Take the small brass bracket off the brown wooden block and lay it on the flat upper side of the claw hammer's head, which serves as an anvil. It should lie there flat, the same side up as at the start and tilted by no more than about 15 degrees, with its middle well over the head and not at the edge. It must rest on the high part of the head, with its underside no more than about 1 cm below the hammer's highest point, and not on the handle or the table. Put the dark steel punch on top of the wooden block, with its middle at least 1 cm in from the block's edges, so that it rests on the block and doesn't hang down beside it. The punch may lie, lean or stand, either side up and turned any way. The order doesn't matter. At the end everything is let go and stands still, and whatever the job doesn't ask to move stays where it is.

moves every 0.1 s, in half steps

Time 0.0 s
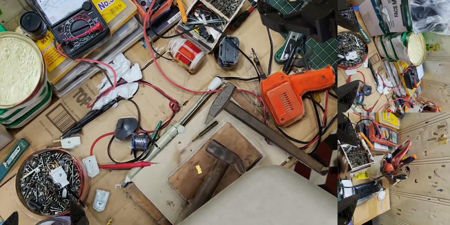C579 R550733360449558563578502562092e589693234 L446736258484560578598499521092e475661131

R491504476498512499491
R483510450499524497491
R469518428496524499482e479494419
R470520425494524498486e512486428
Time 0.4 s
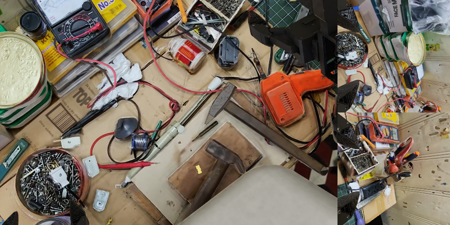C579 R547735351461559570588501548080e585692224 L446736258484560578598499521092e475661131

R473520423492522497491
R477514444494512498500
R476516446492512497490
R478520440489518496490e514488471
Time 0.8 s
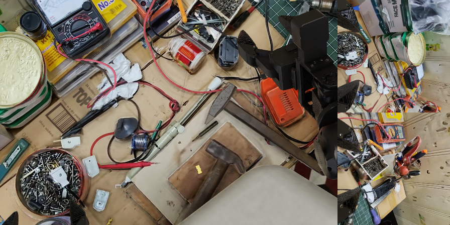C579 R543738339471563572593501536070e586690215 L446736258484560578598499521092e475661131

R468524426486520497492
R479514449491512497500
R475518447486506497489
R478520440483508494490e504500499
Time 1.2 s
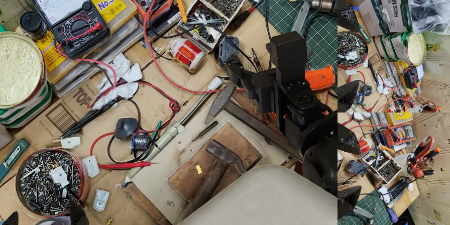C579 R539742328480571568596501526060e587689212 L446736258484560578598499521092e475661131

R470522431479506495492
R480516453485502495500
R481514458487498496490
R476518446481496494490e500504513
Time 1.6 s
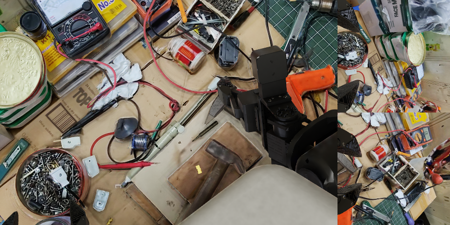C579 R535746318484578560597501525053e586689212 L446736258484560578598499521092e475661131

R471522435479494495492
R481512462486494497500
R483518456487494496489
R480524447484490492490e499504515
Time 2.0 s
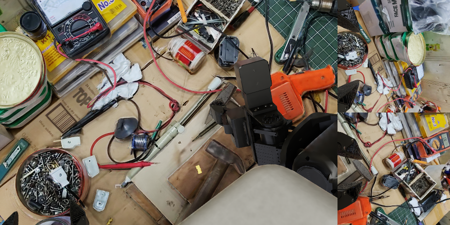C579 R531750308485586549596500528043e585690213 L446736258484560578598499521092e475661131

R472530434479488493493e499506516
R482518460487492496500
R482520458487490496489
R480526447485486493489
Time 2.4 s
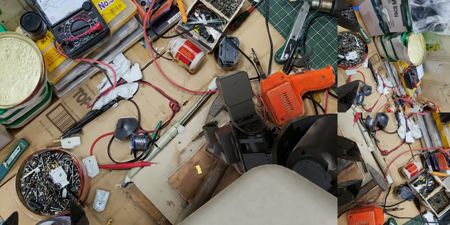C579 R527755297486592538594500535034e584690216 L446736258484560578598499521092e475661131

R473530436482484492492
R481520456487490494500
R483520463489490494490
R484522461487488494490e496506520
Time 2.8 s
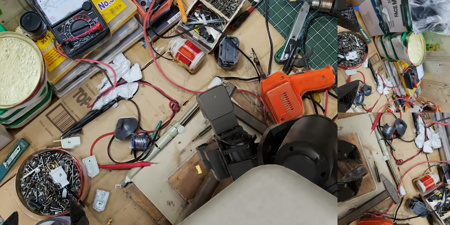C579 R523760285488596525590500544022e582691218 L446736258484560578598499521092e475661131

R482522460487486494492
R491518472489488494500
R491512478493492496500
R492510485495494496500
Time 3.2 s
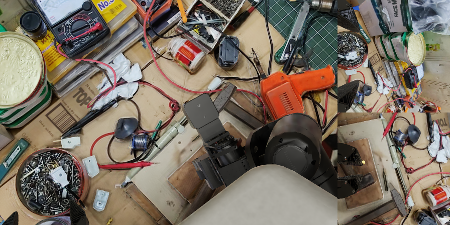C579 R521763279490598518586500550017e581692222 L446736258484560578598499521092e475661131

R491510482495494496500e504504520
R494510485495494496500e507504523
R498510489495494496500
R497508491495494496500
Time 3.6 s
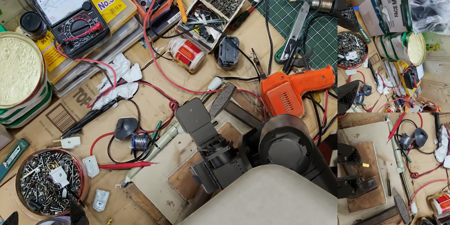C579 R520765276492599514584500554017e581693225 L446736258484560578598499521092e475661131

R493506489494494498500
R494506492496496499500e514502526
R499504496e518502521
R504504499
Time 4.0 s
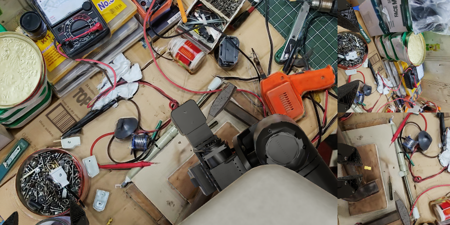C579 R519766275492599512583500556017e582693228 L446736258484560578598499521092e475661131

hold
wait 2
R494528498494498494500
R490552499487500489500
R487538500489500494500
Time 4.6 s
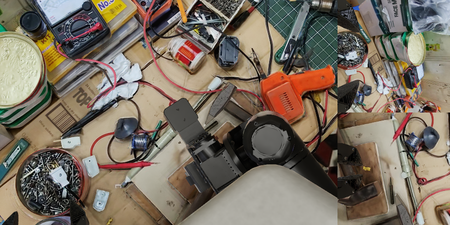C579 R518772274496600506583500556017e579694232 L446736258484560578598499521092e475661131

R491532501491500495500e503502547
R496536499489500494500e509502554
R506534502492498493500
R499522502
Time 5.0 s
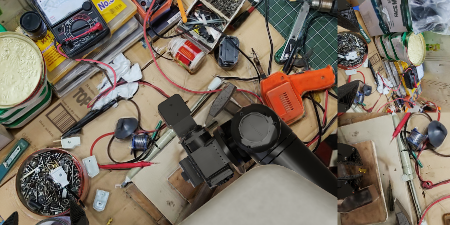C579 R518778274499600500583500556017e579694240 L446736258484560578598499521092e475661131

R500516500
R500508500501500498484e516498522
R500502500501500498484e514498520
R502502501501498498490
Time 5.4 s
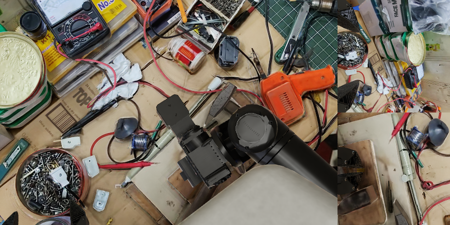C579 R517779274500600500583500556007e580694243 L446736258484560578598499521092e475661131

R502502501500498500495
R502500501500500500495
R500500500500500500495
R500478500
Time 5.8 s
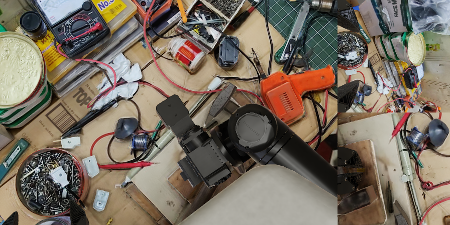C579 R518779275501600500583499556007e580694243 L446736258484560578598499521092e475661131

R500456500
R494468498
R494490498e506500506
Re509498510
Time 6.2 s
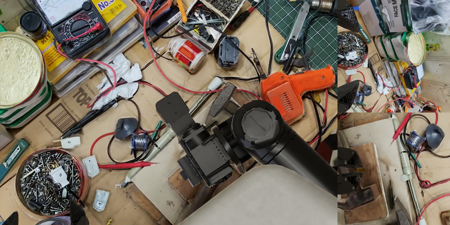C579 R517774274500600500583500556006e580694241 L446736258484560578598499521092e475661131

hold
hold
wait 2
R506482506500490500495
R511462510500482500495
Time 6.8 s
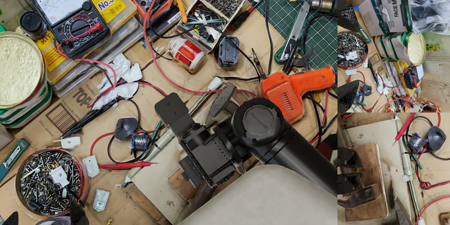C579 R518772274501600500580500560006e581694244 L446736258484560578598499521092e475661131

R523468527500478500495
R527482532499480502495e543486567
R533490534503484499495e554482573
R524492523503486499495
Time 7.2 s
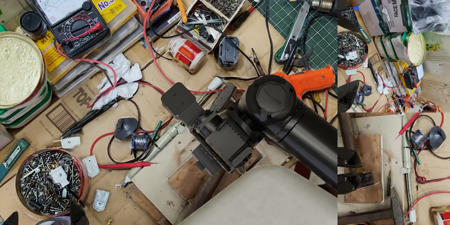C579 R524768280501600500572500569006e587692253 L446736258484560578598499521092e475661131

R511500512500484500495
R513508513500484500495
R513510513500486500495e527482545
R511506510500488500495e532478549
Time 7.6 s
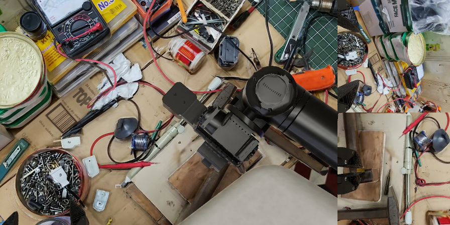C579 R526769282500600499564501576006e590689260 L446736258484560578598499521092e475661131

R515504513503488499495
R506508506502490501495
R503512503500490500495e513484532
R502508501500492500495e515480537
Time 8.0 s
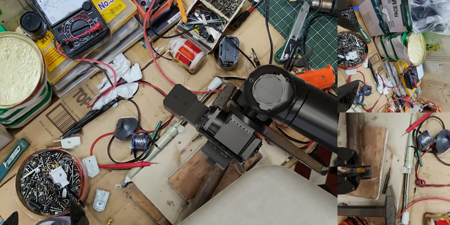C579 R527771283500600500560501580007e593687265 L446736258484560578598499521092e475661131

R503502503
hold
hold
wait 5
R500500500500500500514
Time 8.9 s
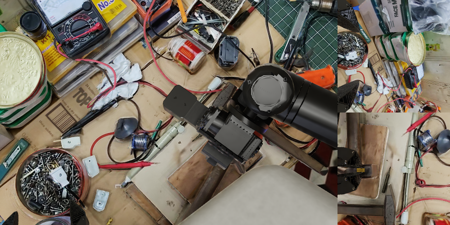C579 R527771283500600500558500581007e594685268 L446736258484560578598499521092e475661131

R500500500500500500511
R500500500500500500508
hold
hold
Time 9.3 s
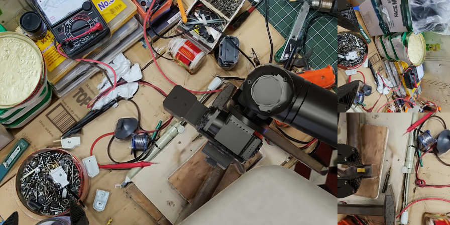C579 R527771283500600500558500581016e594685268 L446736258484560578598499521092e475661131

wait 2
R500496500500498500500
R500492500498494499500
R499486504496482501500e502478543
R498482506495472503500e501468559
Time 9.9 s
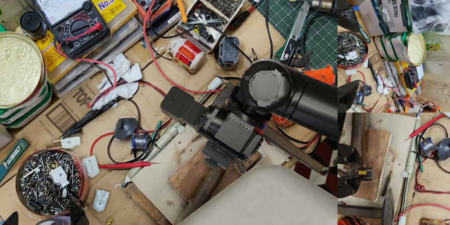C579 R527769283499600497551503586016e593683273 L446736258484560578598499521092e475661131

R499480516497466501500
R495480515496462501500
R487482519494462500500
R484484522496464501500e474452571
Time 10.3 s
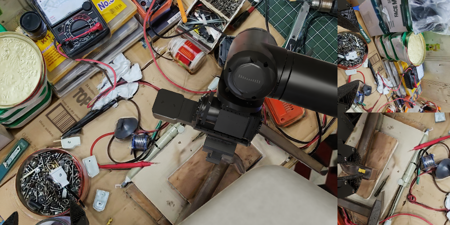C579 R525766284499600491527508596016e589677284 L446736258484560578598499521092e475661131

R487492527496464501500
R490498528496462499500
R487500527496462499500
R487502525496462499500e455428565
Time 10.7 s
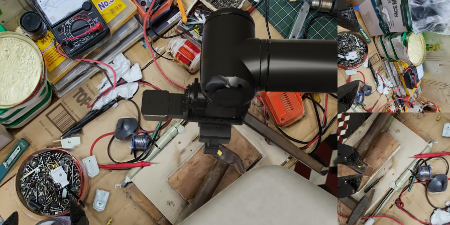C579 R522766288501599486502514599016e583666296 L446736258484560578598499521092e475661131

R489506526497460497500e449428557
R496510530497460495500
R496512526497462495496
R497514522496464494500
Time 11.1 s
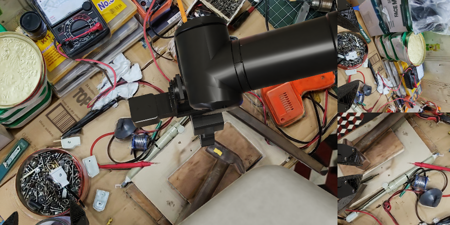C579 R519768292507598483476518595014e574655304 L446736258484560578598499521092e475661131

R495516521496464494500
R497516522497468495500
R499512515499478496500
R501512511499480496500
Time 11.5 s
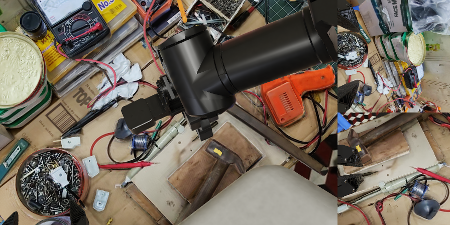C579 R518770295512598482459522589013e566651306 L446736258484560578598499521092e475661131

R497512509497476497500
R496512511499476496500
R500512513499476496500
R498510506497474495500
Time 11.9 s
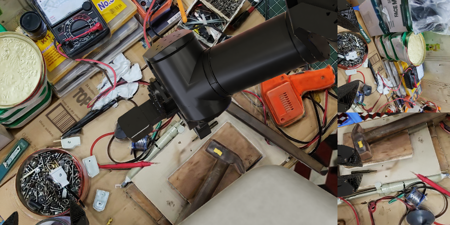C579 R517773296518597482444525579012e560649305 L446736258484560578598499521092e475661131

R502506507499486496500
R498502506e501508496
R501500504e509508499
hold
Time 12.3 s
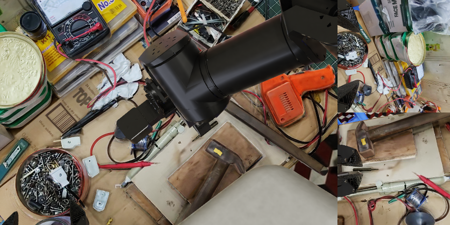C579 R517773297520596483441526576012e559650305 L446736258484560578598499521092e475661131

R501502496
hold
hold
hold
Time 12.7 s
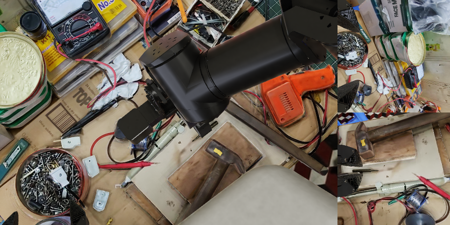C579 R518773296520596483441526576012e559650305 L446736258484560578598499521092e475661131

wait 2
R503522497
R506542494
R512550489
R511546491
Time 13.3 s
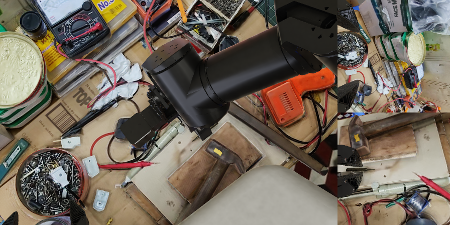C579 R518780295520596483441526577012e558654302 L446736258484560578598499521092e475661131

R508530494e510530484
R506518496e512524489
R504508495499504502488
R504508495499502502488
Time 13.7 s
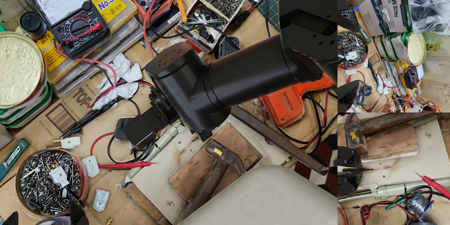C579 R519782295520596482442526577005e560658301 L446736258484560578598499521092e475661131

R501508496500500500492
R501506504
R501504504
R503504503
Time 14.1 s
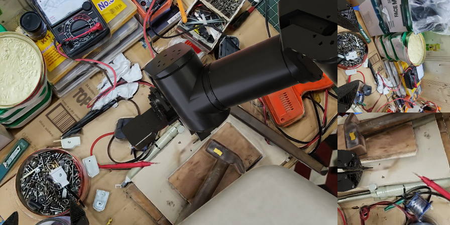C579 R519782295520596482442527577000e560658300 L446736258484560578598499521092e475661131

R503490503
R503476503
R501452504
R498438506
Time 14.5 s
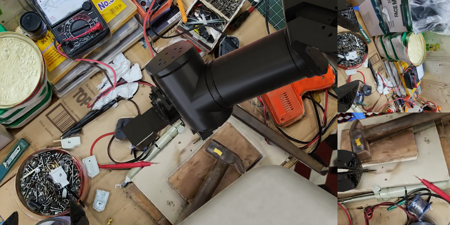C579 R520777295521596483442526577000e561655303 L446736258484560578598499521092e475661131

R496458505
R497484503
hold
Re509504499
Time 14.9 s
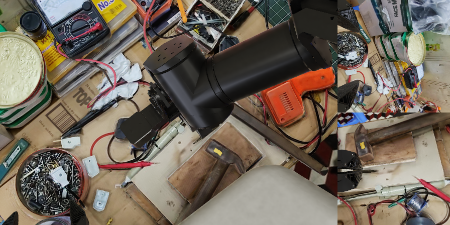C579 R519773295520596483441526577000e562652304 L446736258484560578598499521092e475661131

Re509504499
hold
hold
hold
